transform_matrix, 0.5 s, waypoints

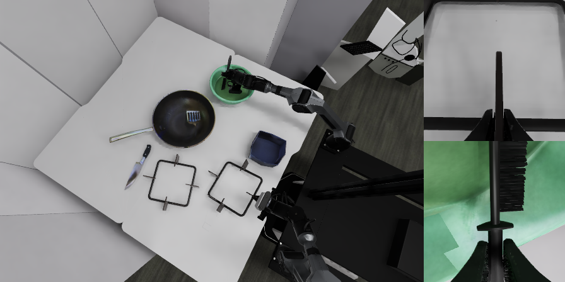R 662 -358 102, 68 -38 -63, 70 59 40, 11. L 226 164 115, 63 -2 -78, -2 -100 2, 4. Camera 375 299 1095, 16 -26 -95, -86 -51 0
right matrix: -0.214 0.702 0.679 0.662 0.712 0.588 -0.384 -0.358 -0.669 0.401 -0.626 0.102; gripper: 0.011
left matrix: 0.778 -0.016 0.629 0.226 -0.001 -1.000 -0.024 0.164 0.629 0.017 -0.777 0.115; gripper: 0.004

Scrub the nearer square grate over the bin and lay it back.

right matrix: -0.219 0.704 0.676 0.661 0.710 0.590 -0.384 -0.358 -0.670 0.395 -0.629 0.110; gripper: 0.000
left matrix: 0.770 -0.026 0.638 0.228 -0.010 -1.000 -0.029 0.163 0.638 0.016 -0.770 0.120; gripper: 0.000
